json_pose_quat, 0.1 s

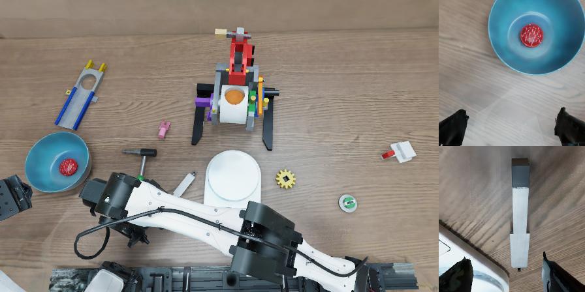R 185 160 87, 19 -18 -97, 64 77 -2, 45. L 182 456 216, 39 16 -91, 39 -92 0, 62. Camera 65 26 792, 35 0 -94, -3 -100 -1
{"right": {"position": [0.185, 0.160, 0.087], "rotation": [0.118, 0.337, 0.932, -0.052], "gripper": 0.045}, "left": {"position": [0.182, 0.456, 0.216], "rotation": [0.042, -0.956, -0.197, -0.212], "gripper": 0.062}}

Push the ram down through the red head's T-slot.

{"right": {"position": [0.188, 0.169, 0.077], "rotation": [0.137, 0.342, 0.928, -0.050], "gripper": 0.044}, "left": {"position": [0.183, 0.457, 0.215], "rotation": [0.041, -0.957, -0.196, -0.210], "gripper": 0.063}}
